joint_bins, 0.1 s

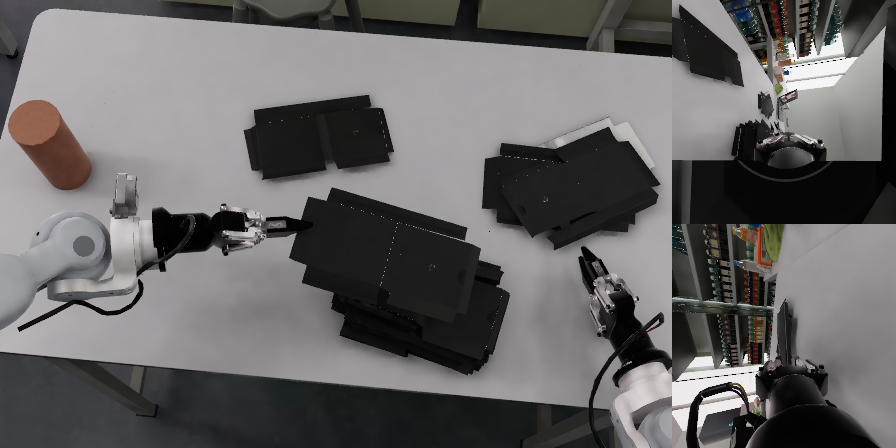R joints -70 25 7 91 145 -6 -12, 555 -359 41, 89 37 -28, -24 -14 -96, 25. L joints 1 -29 59 -96 -142 31 22, 496 32 185, 25 -96 -12, -5 -14 99, 0. Camera 141 -54 1117, 36 5 -93, 14 -99 0

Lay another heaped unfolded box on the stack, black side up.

128 128 128 128 128 128 128 77 125 127 133 129 127 127 130 0
